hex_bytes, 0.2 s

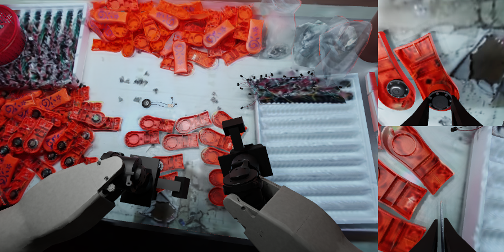R 42 754 160, 7 85 52, 97 -18 16, 7. L -185 752 86, 0 100 1, -18 1 -98, 24. Camera 782, -12 95 29, 99 12 0

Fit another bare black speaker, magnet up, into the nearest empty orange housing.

7CB806855800800800EC080180883B80380D808CD0
